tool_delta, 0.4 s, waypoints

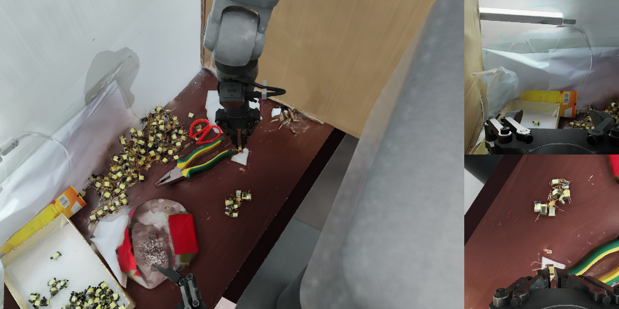R 18 766 409, 6 99 -15, -100 7 2, 9. L -150 624 81, -77 31 56, 59 2 81, 89. Camera 842, 0 89 45, 100 0 0

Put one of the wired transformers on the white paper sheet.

R385531493509482487492
